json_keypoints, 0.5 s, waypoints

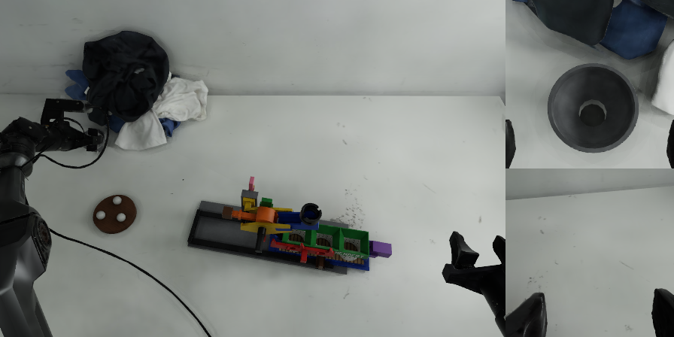R 235 -325 262, 90 -12 -42, -13 -99 1, 56. L 599 456 84, 65 -7 -76, -10 -99 0, 85. Camera 18 25 774, 57 0 -82, 0 -100 0
{"right": {"points": [126.3, -310.2, 311.5, 239.4, -287.1, 261.1, 229.6, -362.7, 262.2]}, "left": {"points": [521.2, 464.5, 175.1, 593.9, 404.0, 84.4, 604.5, 508.7, 84.0]}}

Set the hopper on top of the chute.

{"right": {"points": [126.4, -310.1, 311.6, 239.5, -286.6, 261.1, 229.5, -363.4, 262.2]}, "left": {"points": [547.1, 463.7, 140.2, 617.5, 401.3, 48.8, 629.1, 506.7, 47.3]}}
